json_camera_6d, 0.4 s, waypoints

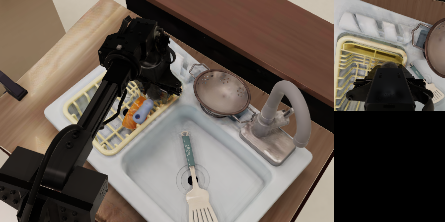R -18 -35 731, 9 47 88, 86 41 -31, 35. Camera 746, 0 -44 -90
{"arm": {"position": [-0.018, -0.035, 0.731], "rotation": [0.502, -0.783, 0.367, 0.860, 0.405, -0.310], "gripper": 0.035}}

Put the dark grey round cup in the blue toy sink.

{"arm": {"position": [-0.018, -0.046, 0.704], "rotation": [0.503, -0.779, 0.375, 0.860, 0.406, -0.310], "gripper": 0.000}}
